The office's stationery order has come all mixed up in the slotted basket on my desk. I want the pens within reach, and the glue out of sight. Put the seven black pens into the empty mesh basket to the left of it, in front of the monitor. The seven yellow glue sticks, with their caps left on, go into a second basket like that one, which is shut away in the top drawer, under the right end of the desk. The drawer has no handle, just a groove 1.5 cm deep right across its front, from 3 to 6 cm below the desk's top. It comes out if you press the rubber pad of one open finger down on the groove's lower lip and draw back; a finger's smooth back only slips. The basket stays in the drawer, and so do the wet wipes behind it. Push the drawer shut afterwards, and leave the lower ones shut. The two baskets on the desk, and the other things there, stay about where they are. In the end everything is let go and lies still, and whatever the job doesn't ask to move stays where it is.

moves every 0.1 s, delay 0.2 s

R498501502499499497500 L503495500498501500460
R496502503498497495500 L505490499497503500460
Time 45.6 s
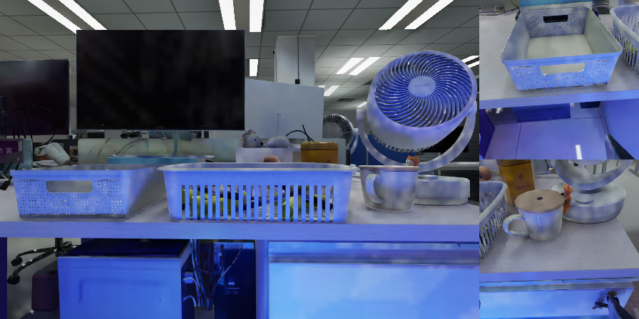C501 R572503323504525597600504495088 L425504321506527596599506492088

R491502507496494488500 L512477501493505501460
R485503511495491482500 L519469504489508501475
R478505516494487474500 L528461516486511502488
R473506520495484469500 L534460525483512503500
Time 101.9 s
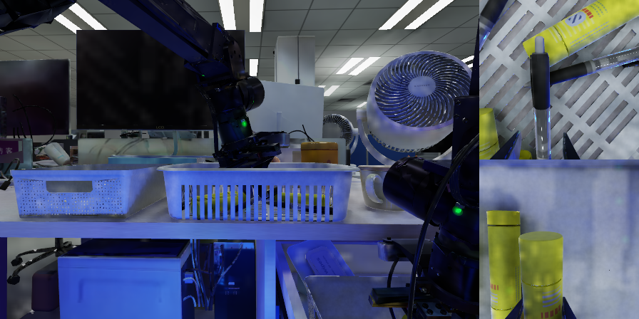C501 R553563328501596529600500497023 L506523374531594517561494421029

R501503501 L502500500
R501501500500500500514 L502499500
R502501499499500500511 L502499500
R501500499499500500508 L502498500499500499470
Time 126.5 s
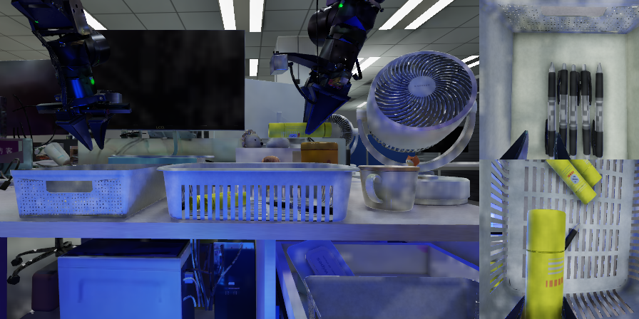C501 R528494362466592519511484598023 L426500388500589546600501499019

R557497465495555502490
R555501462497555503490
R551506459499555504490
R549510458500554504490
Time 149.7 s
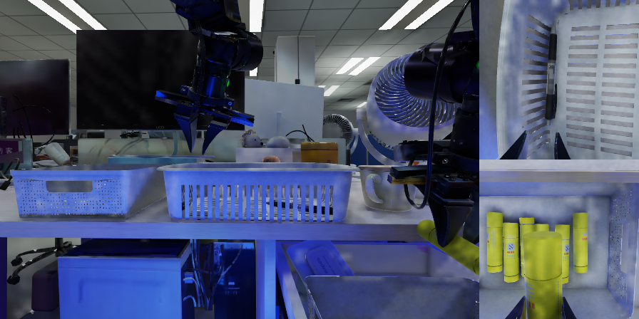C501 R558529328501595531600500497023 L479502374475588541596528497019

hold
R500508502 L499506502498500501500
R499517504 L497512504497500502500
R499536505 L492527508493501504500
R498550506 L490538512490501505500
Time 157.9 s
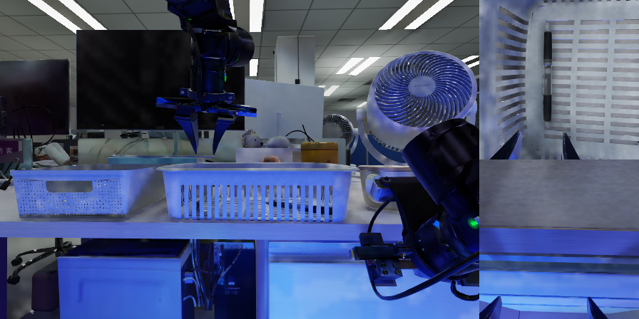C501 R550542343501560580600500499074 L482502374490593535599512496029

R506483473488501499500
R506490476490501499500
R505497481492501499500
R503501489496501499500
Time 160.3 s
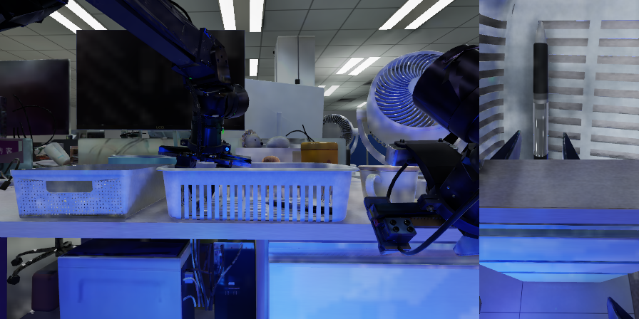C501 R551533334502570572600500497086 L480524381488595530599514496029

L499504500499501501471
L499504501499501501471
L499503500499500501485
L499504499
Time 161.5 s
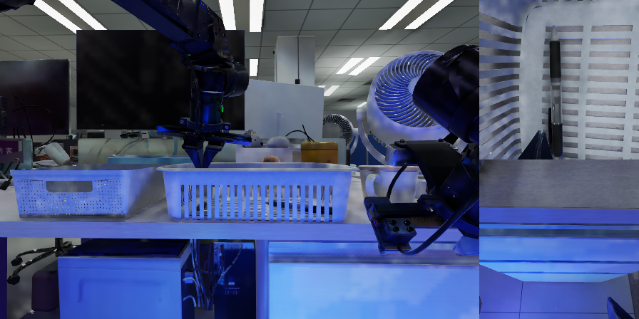C501 R551533334502570572600500497086 L481508379491593535599511495000

L500488497
L499494499
L498495500
L498495500
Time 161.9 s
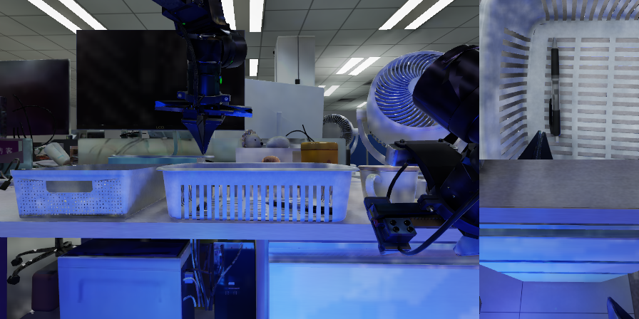C501 R551533334502570572600500497086 L481502378493592538599509495000

L499494500
L499494501
L499496501
L500497500
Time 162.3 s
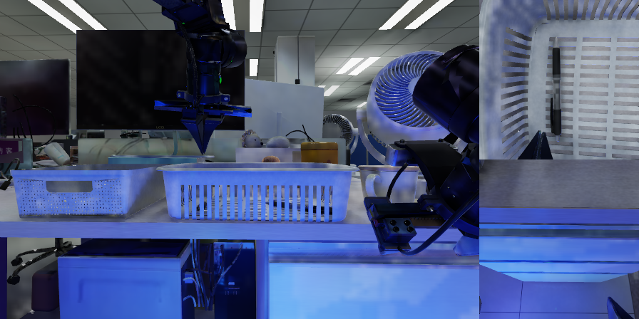C501 R551533334502570572600500497086 L481502378493592538599510496000

L500498500
hold
hold
hold
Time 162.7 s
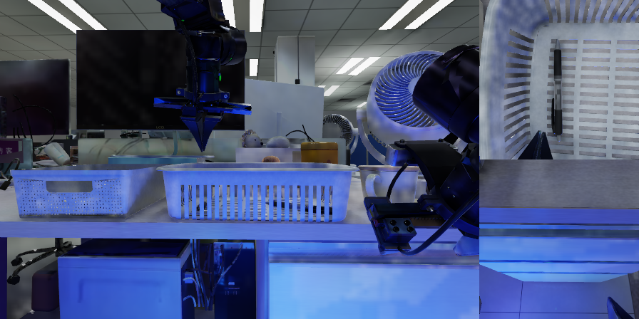C501 R551533334502570572600500497086 L481501378493592539599510496000

L503501497499500500524
L505502494498499500524
L507503490498499499516
L508506488497498499500
L507506489497498499500
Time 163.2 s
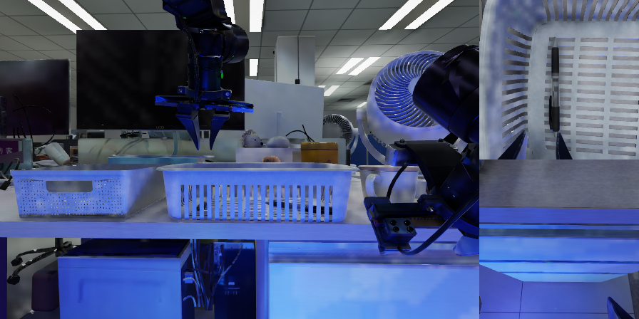C501 R551533334502570572600500497086 L482501377493592538600509497022

L507503490498498499500
L504503494
L501501497
hold
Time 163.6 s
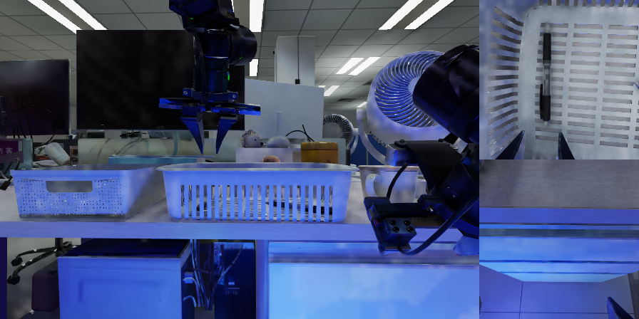C501 R551533334502570572600500497086 L485502373492593536600509499023

hold
hold
hold
hold
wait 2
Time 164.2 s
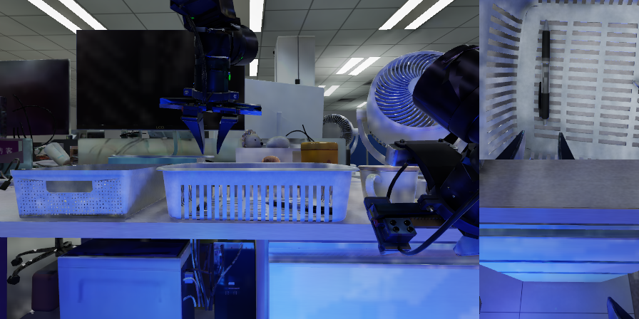C501 R551533334502570572600500497086 L485502373492593536600509499023

hold
L500507502499500500500
L499513504498500501500
L497530508495500503500
L496545512493501505500
L495549511492501505500
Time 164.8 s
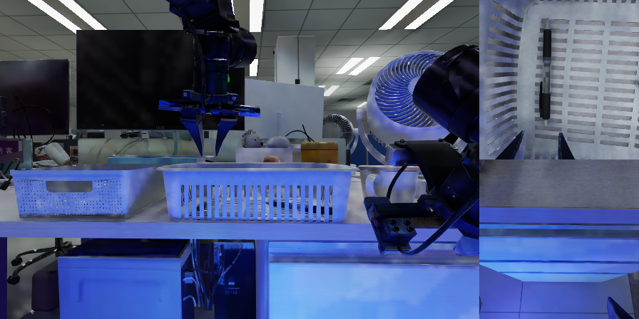C501 R551533334502570572600500497086 L484506374491594534600509500023

L495544510494501504500
L496532508497501502500
L499524507
L501515505
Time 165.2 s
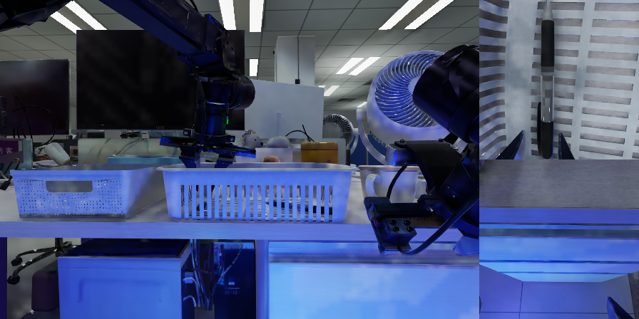C501 R551533334502570572600500497086 L481521377486596526599514499023

L501511503
L501507501
L500506501
L500505501
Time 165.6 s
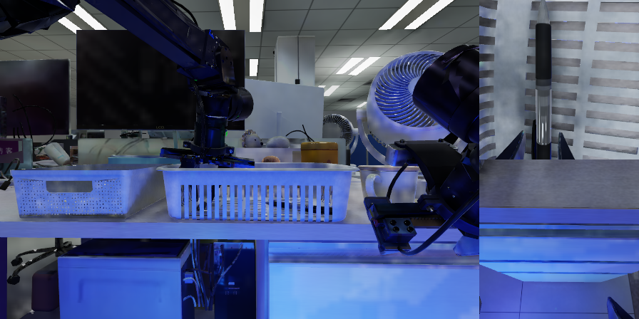C501 R551533334502570572600500497086 L481525379487596526599514499023

L501505500
L501505500499501501476
L501505500499501501476
L500503500499501501490
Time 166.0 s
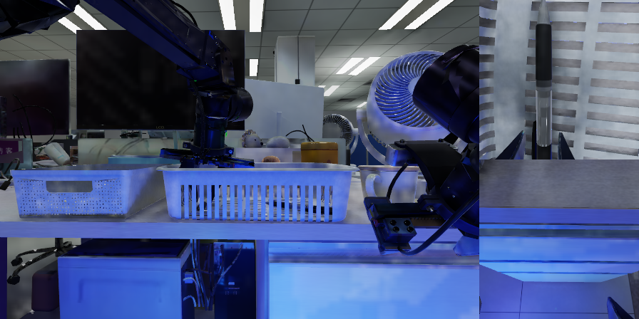C501 R551533334502570572600500497086 L481525379487596526599514499017

L500503499499500501492
L501498498499500500492
L501492497499500500492
L502477496502500499492
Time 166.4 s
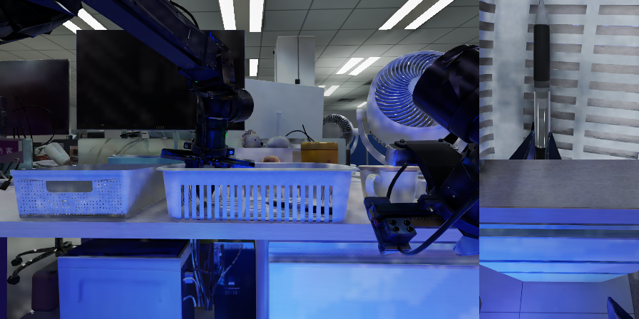C501 R551533334502570572600500497086 L481526379486596526599515498009

L503462496505500497492
L503447496509500495492
L503439497511499494492
L502453498510499495492
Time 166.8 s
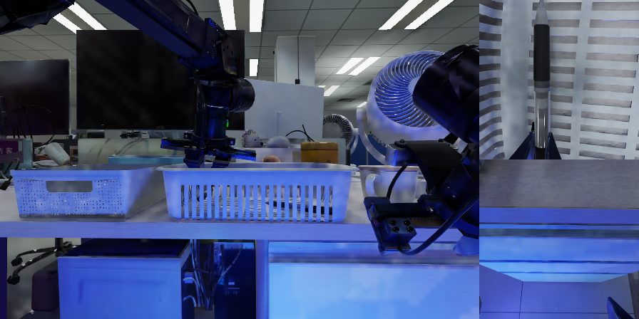C501 R551533334502570572600500497087 L482516377489595529599513497009

L500469498507499497492
L499484500504499499492
L499490502503499499492
L499492502503499500492
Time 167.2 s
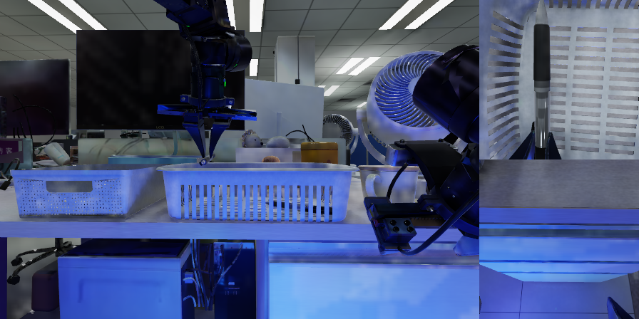C501 R551533334502570572600500497087 L483504376493593536600508498009

L499492502503499500492
L499491503503499499492
L499491503503499499492
L499494502
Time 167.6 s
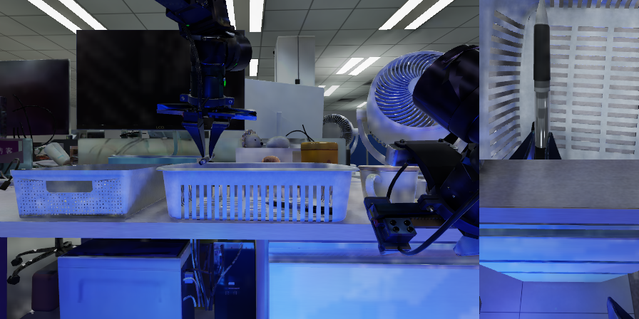C501 R551533334502570572600500497087 L483504376493593536600508498009

L499497502
hold
hold
hold
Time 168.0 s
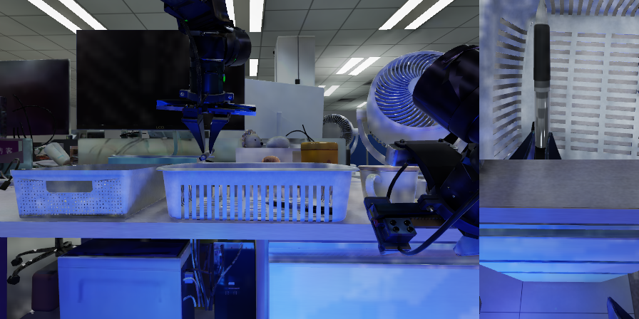C501 R551533334502570572600500497087 L483502376494592538600508499009

hold
L491500503499500500492
L482499506498500500492
L461498512496500500492
L445495516494501500492
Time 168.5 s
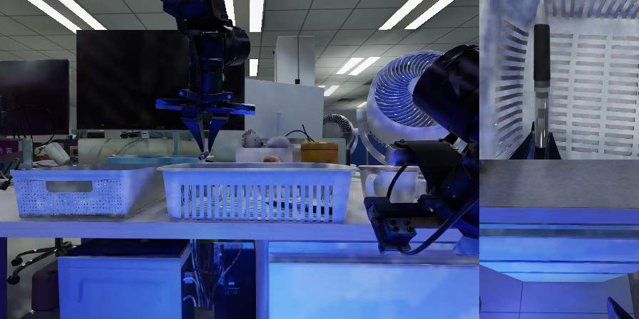C501 R551533334502570572600500497087 L481502377493592538600508499009

L434494515494501499492
L433495512494502499492
L434499507494503498492
L435504504495504497492
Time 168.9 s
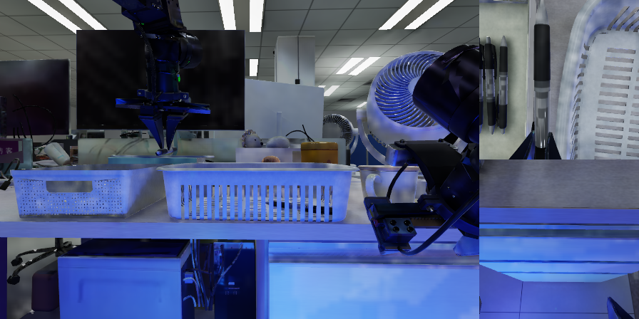C501 R551533334502570572600500497087 L458500383492594532600507502009

L437508500496504496492
L441511499498504495492
L458524500499504496492
L475535501500504497492
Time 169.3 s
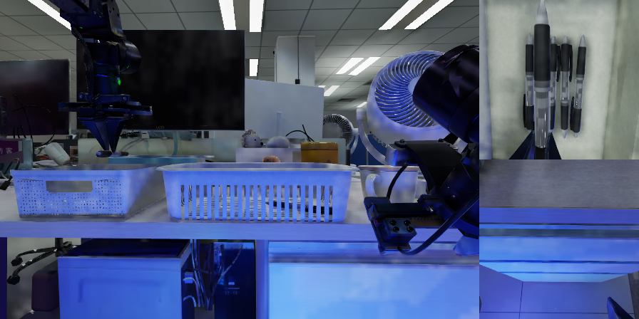C501 R551533334502570572600500497087 L428503384496597525600503502009

L495542502501504497492
L503542503502503498492
L505529505503502498492
L504519505503502498492
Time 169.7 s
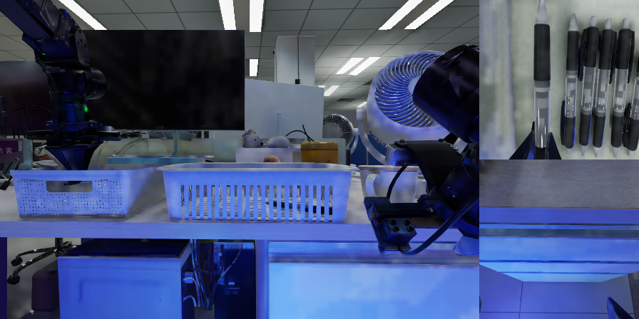C501 R551533334502570572600500497087 L420517382498597523600502500009

L504511503
L503507501
L503504501500501499514
L503503501499501499511
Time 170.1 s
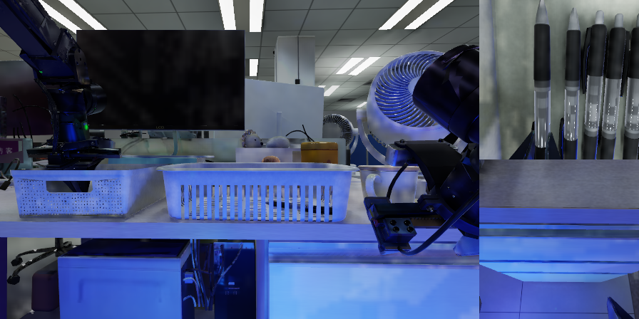C501 R551533334502570572600500497087 L421523383499597525600502499009

L503503500499501499507
L503503499
L503494499
L503485500
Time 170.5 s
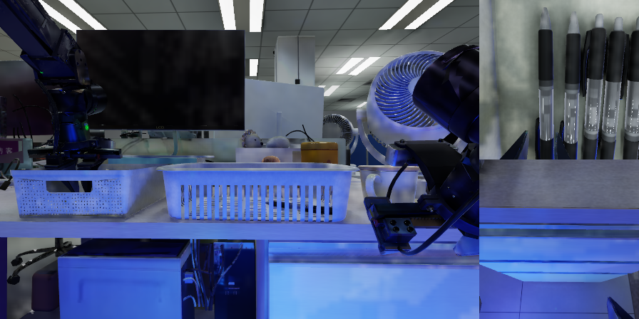C501 R551533334502570572600500497087 L421523384499597526600502499019

L504466500
L505452500500500498500
L519454500500496494500
L534462500500493490500
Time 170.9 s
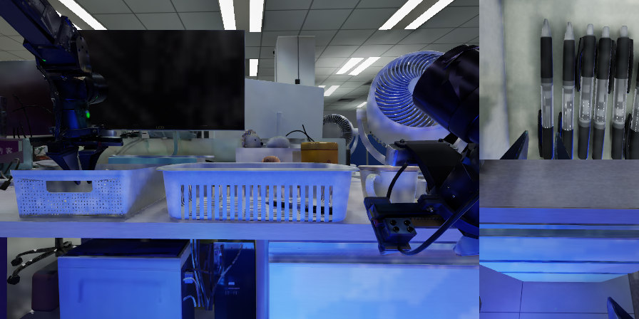C501 R551533334502570572600500497087 L421515385499597525600501499019

L556480501499488484500
L569493503498484480500
L575499502497482479500
L575496501496482478500
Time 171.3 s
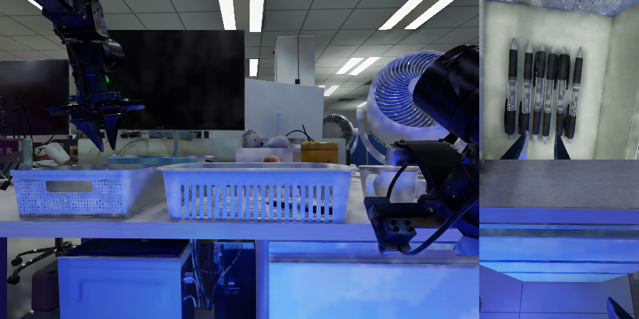C501 R551533334502570572600500497087 L439501387511595528598485512019

L575494498495482478500
L574496495493482478500
L573500490490483478500
L573502487489484479500
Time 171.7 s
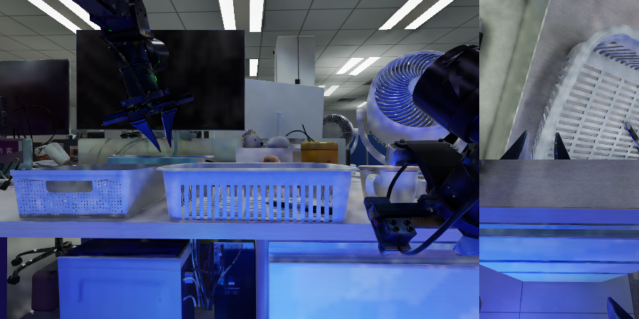C501 R551533334502570572600500497087 L464500386526593527589466531019

L572502483487484480500
L572502479485485480500
L568501475484486481500
L564501474483487483500
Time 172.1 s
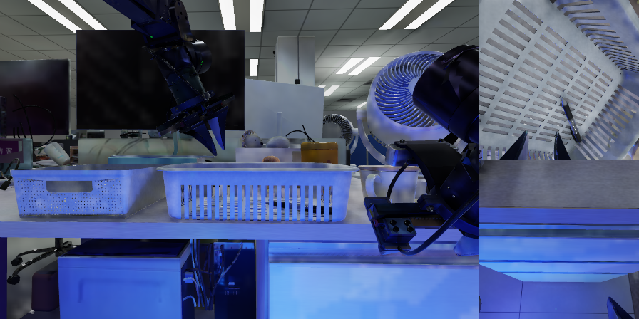C501 R551533334502570572600500497087 L492502380543588521570453553019

L547502480487491487500
L531501486490494491500
L514499495495496495500
L504499500498498498500
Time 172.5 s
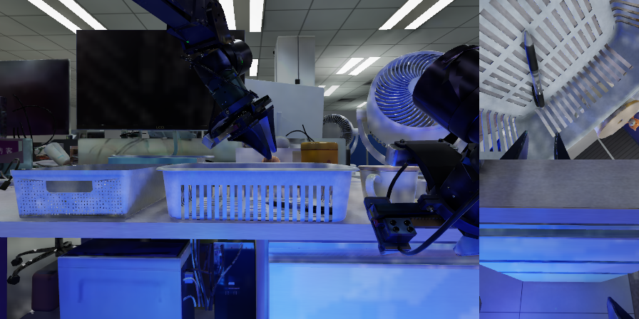C501 R551533334502570572600500497087 L514503371556582513554453570019

hold
hold
hold
R498495502499500500460 L495498503502501500500
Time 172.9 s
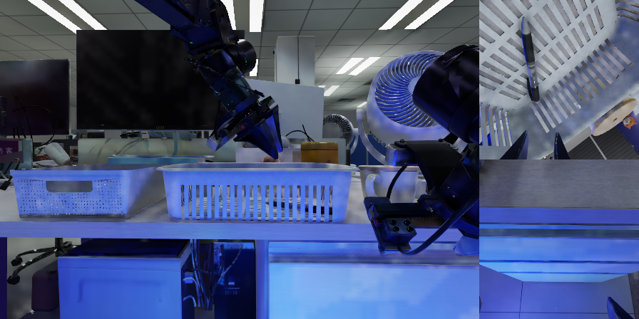C501 R551533334502570572600500497087 L515503370557581512551454573019

R497490505499499500460 L489496506505502501500
R495474509499499500460 L472492511512505505500
R494462510499499500475 L456485517519508509500
R494446506497498498488 L440479520525511513500
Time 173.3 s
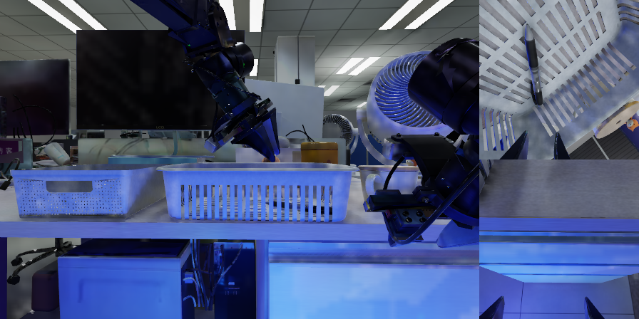C501 R551529335502570572600500497048 L512504371556582513553453571019

R496439500495496496500 L430480519528513517500
R492442504490491493500 L425483513528515521500
R488451509486487490500 L424484509527516523500
R479468524481480487500 L425486501524516526500
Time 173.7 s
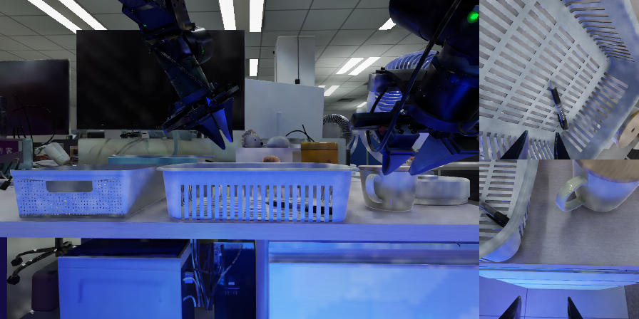C501 R548506340502570572600498499030 L488498377544585529569447549019

R472482536478475485500 L425488497522516528500
R468499542477472486500 L426491491519516529500
R468508543477470488500 L426492487516515530500
R473517536477468490500 L436495485512513528500
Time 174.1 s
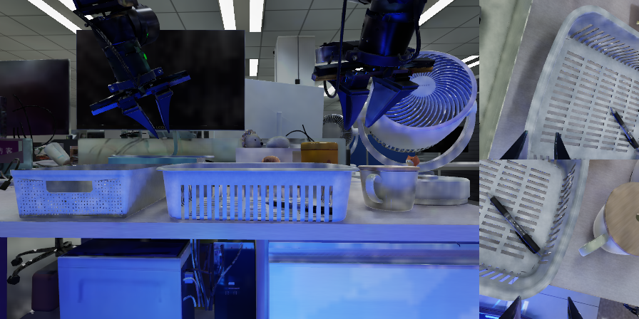C501 R539493354498583555596485525030 L459494376525585546591463520019

R477520527476467492500 L446496484510512526500
R484518512478470496500 L465498488506509518500
R489516501480473498500 L477497493504506512500
R494508494485481500500 L490498498503504506500
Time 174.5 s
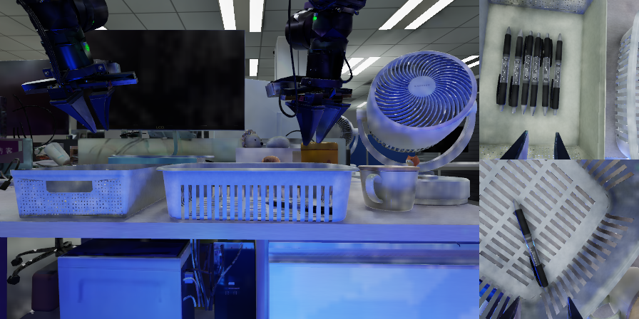C501 R529500370494596529577487562030 L436492369505584554600492502019

R496504491489487501500 L495498500502502503500
R498500491493493501500 L499498501
R498499493496496501500 L499498501
R498499494498498501500 L499498501
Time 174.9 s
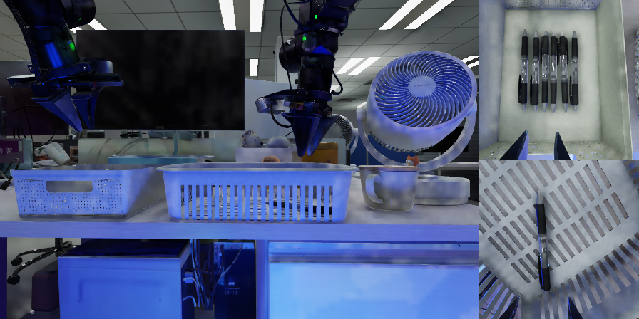C501 R527504371491599512562497578030 L432492367502583556600499497019

R498498495 L499498501
R498498496 L499499501
R498497496
R498497497
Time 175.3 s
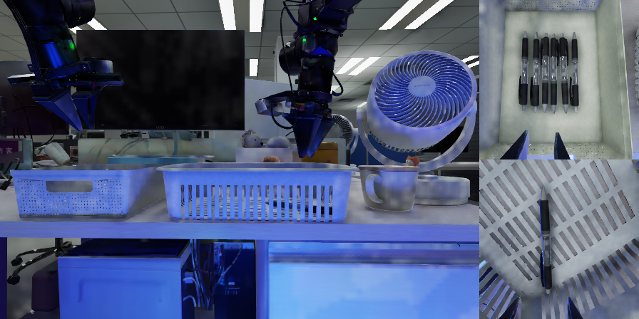C501 R527504370491599510560498580030 L432492368502582557600500497019

R499497497
R499497498
R499498499
hold
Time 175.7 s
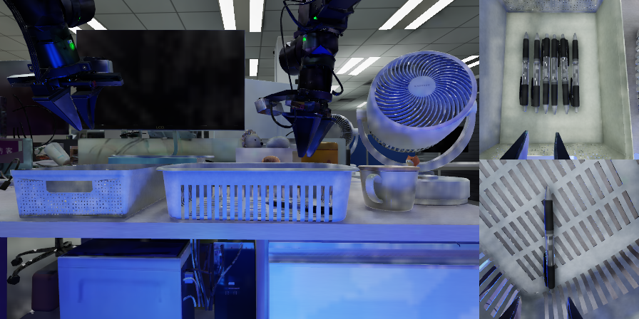C501 R526504369490599509560499580030 L432492368502582557600500497019

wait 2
R499507502
R497515503499500499500
R494532506498499498500
R491547508497499497500
